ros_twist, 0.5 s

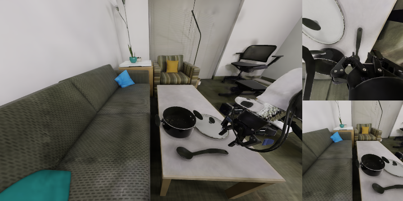R 454 66 134, 3 34 -94, -99 11 1, 56. Camera 273 466 526, 83 -13 -54, -17 -99 -1

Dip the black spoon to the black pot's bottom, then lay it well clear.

finished: true
